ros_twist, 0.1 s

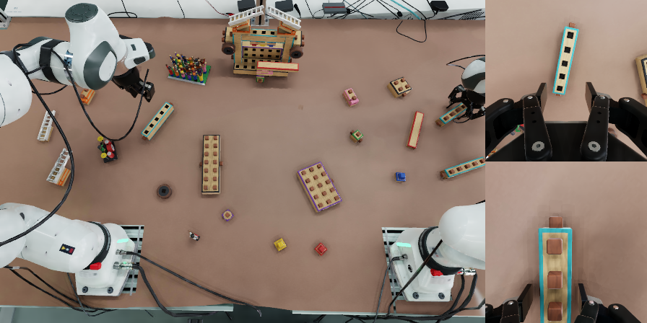R 520 -768 15, -1 -1 -100, -83 -55 1, 56. L 463 401 209, 2 -4 -100, -34 -94 3, 49. Camera -49 58 1044, 33 1 -95, 1 -100 -1

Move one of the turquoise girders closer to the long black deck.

right_twist: {linear: {x: -0.003, y: -0.005, z: 0.003}, angular: {x: 0.00, y: 0.00, z: 0.00}}
right_gripper: {position: 0.055}
left_twist: {linear: {x: 0.000, y: 0.000, z: 0.000}, angular: {x: 0.00, y: 0.00, z: 0.00}}
left_gripper: {position: 0.049}
